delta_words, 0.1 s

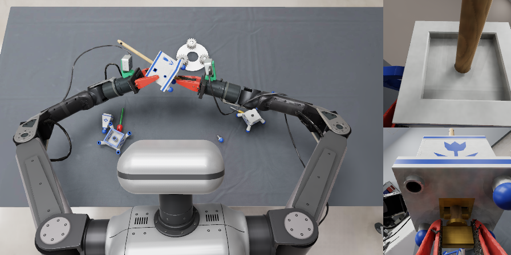R -22 884 447, -97 -9 23, 13 62 77, 24. L -100 874 467, 92 -37 16, -12 -63 -77, 70. Camera 1142, 1 95 31, 100 -1 0

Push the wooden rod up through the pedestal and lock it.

R left 1 away 2 tipaway 0 close 24 L right 0 tipaway 0 close 42
